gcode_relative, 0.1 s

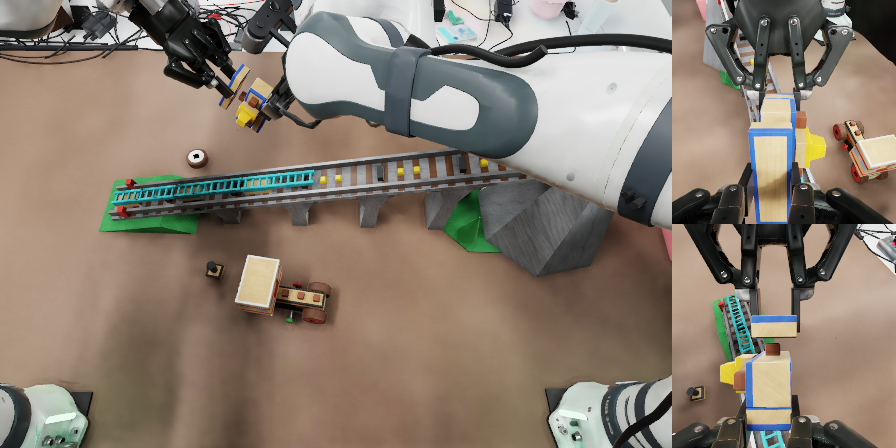R 487 88 324, 17 51 -84, 92 -38 -4, 32. L 521 161 339, -30 -66 -69, -93 37 5, 31. Camera -1 -5 847, 45 -3 -89, 0 -100 3

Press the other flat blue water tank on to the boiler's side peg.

T1 G91 G1 X0.3 Y-0.2 Z0.0 A0.0 B0.0 C0.0 S0.3
T2 G91 G1 X-0.6 Y-1.7 Z-0.7 A0.0 B0.0 C0.0 S0.3
